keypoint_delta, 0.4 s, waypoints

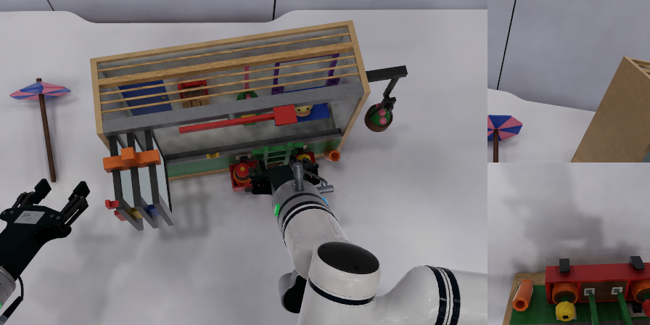R 44 730 223, -10 81 58, -99 0 -17, 37. L -236 678 171, 30 50 81, 93 -33 -14, 53. Camera 868, 0 96 30, 100 0 0

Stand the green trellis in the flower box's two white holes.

R499504502493500496513501500 L500500500504499499496501501
